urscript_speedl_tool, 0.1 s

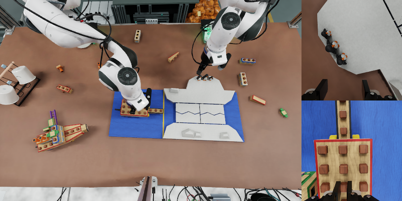R -108 803 245, -4 100 -1, -5 -1 -100, 14. L 287 763 461, 0 100 0, -56 0 -83, 58. Camera 936, -2 94 33, 100 2 0

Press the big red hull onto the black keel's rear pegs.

speedl(in_tool([-0.001, -0.004, 0.029, 0.00, 0.00, 0.00]), a=5) # right
rq_move(255) # right
speedl(in_tool([0.000, 0.000, 0.000, 0.00, 0.00, 0.00]), a=5) # left
rq_move(88) # left
